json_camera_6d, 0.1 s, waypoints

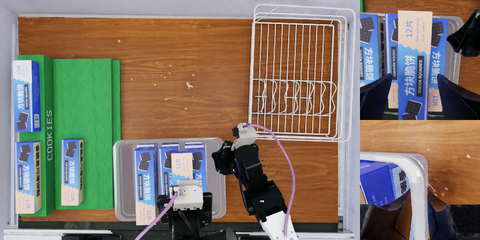R 116 106 872, -38 -46 80, 91 -2 41, 17. L 10 185 696, -4 -65 76, 100 -5 1, 67. Camera 971, 0 2 -100
{"right": {"position": [0.116, 0.106, 0.872], "rotation": [0.173, -0.886, -0.430, 0.910, -0.024, 0.414], "gripper": 0.017}, "left": {"position": [0.010, 0.185, 0.696], "rotation": [-0.036, -0.760, -0.649, 0.998, -0.055, 0.008], "gripper": 0.067}}

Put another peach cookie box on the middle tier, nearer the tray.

{"right": {"position": [0.116, 0.105, 0.872], "rotation": [0.173, -0.885, -0.433, 0.910, -0.024, 0.413], "gripper": 0.000}, "left": {"position": [0.007, 0.188, 0.704], "rotation": [-0.022, -0.755, -0.655, 0.999, -0.049, 0.023], "gripper": 0.067}}
